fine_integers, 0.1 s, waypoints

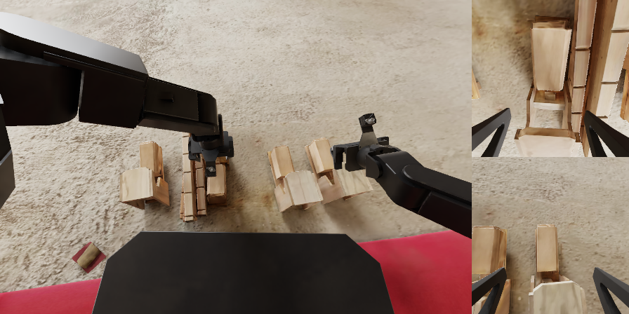R 538 -306 249, 70 0 -71, 14 -98 14, 94. L 530 91 195, 0 -1 -100, -10 100 -1, 79. Base. Camera 217 23 762, 49 0 -87, 1 -100 1
53822,-30632,24947,28230,2758,11638,9379,52997,9094,19506,-1525,31350,-115,7944,0,0,0

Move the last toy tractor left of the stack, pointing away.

53750,-30570,24857,28241,2766,11527,9472,52404,8487,13906,-1154,31554,-30,7931,0,0,-4
